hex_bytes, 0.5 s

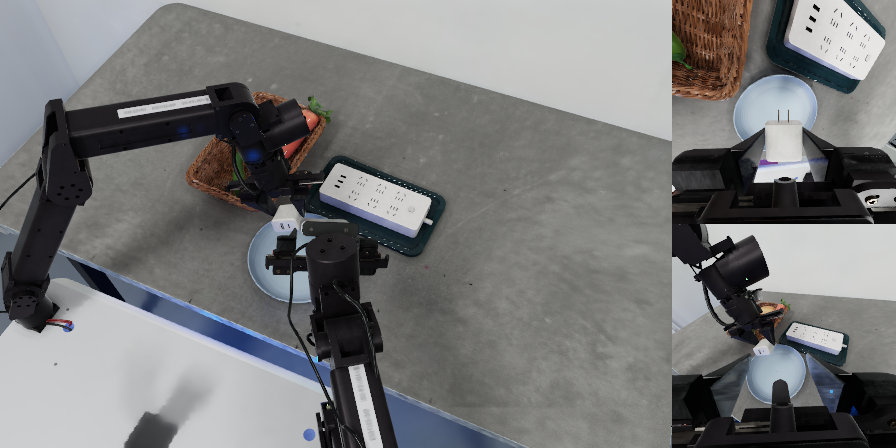R -24 712 452, -12 45 89, 99 16 6, 76. L -87 808 561, 26 96 -14, 95 -28 -12, 47. Camera 926, 0 83 55, 100 0 0

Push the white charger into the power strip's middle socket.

8195B19D98D173B50127285475E72C6EF6BE561F5B
